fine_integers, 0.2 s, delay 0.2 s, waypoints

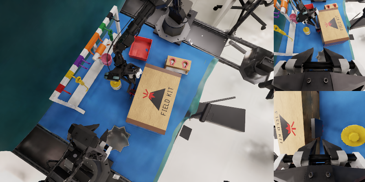R 30 -16 72, -51 27 -82, 86 18 -47, 18. L 0 253 280, 0 -71 -70, -100 -1 1, 33. Camera -118 201 891, 12 -22 -97, -87 -49 0
3032,-1640,7201,-16995,-18923,1919,1791,0,25326,28009,17657,-17465,7285,3327

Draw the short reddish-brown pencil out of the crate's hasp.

2073,-1900,5015,-17012,-18991,2227,1786,-8,25315,28010,17591,-17489,7258,3356
